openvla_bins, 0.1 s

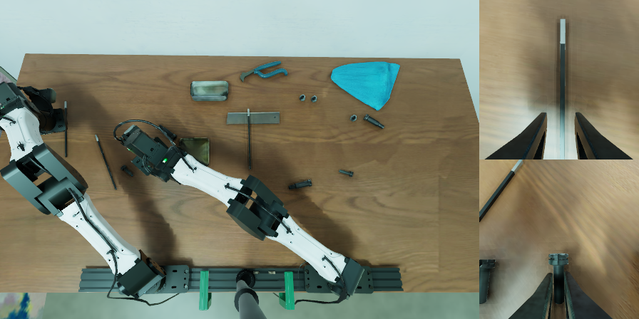R -299 -23 937, -54 -17 83, 64 -72 27, 9. L -575 -116 960, -12 -6 99, 98 -18 10, 25. Camera 909, 2 -34 -94

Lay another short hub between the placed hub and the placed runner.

128 128 129 128 128 128 0 128 129 131 128 128 128 73
